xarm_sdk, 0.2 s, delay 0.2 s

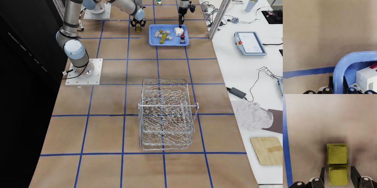R 397 91 17, 0 -2 -100, 100 0 0, 44. L 775 122 20, -1 -26 -96, -2 -96 26, 16. Camera 430 -1127 988, 0 49 -87, 100 0 -1
right.set_servo_cartesian([397.5, 91.0, 17.3, 179.8, 1.2, 90.2])
right.set_gripper_position(430)
left.set_servo_cartesian([775.1, 121.8, 20.4, 164.8, 0.3, -1.1])
left.set_gripper_position(156)

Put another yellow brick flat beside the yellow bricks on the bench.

right.set_servo_cartesian([396.0, 90.9, 40.9, 179.6, 1.2, 81.1])
right.set_gripper_position(435)
left.set_servo_cartesian([775.0, 121.9, 20.3, 164.8, 0.3, -1.1])
left.set_gripper_position(4)
